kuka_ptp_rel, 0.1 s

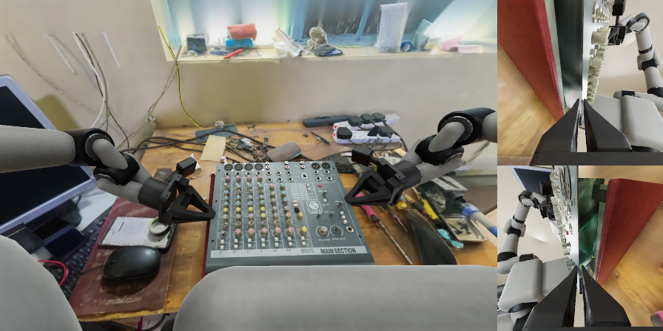R joints -78 67 -92 -94 90 59 -69, 310 -159 80, -28 90 -34, 6 -33 -94, 7. L joints -81 73 -99 -103 98 53 -59, 278 142 75, -21 -92 -34, -5 -34 94, 7. Torso joints 443. Base. Camera 65 62 437, 70 0 -72, 0 -100 0

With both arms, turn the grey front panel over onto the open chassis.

R: PTP_REL {A1 0.36, A2 -0.19, A3 -0.05, A4 0.15, A5 0.18, A6 -0.16, A7 0.43}
R: GRIP(0.0)
L: PTP_REL {A1 0.34, A2 -0.23, A3 -0.03, A4 0.28, A5 0.10, A6 0.00, A7 0.00}
L: GRIP(0.0)
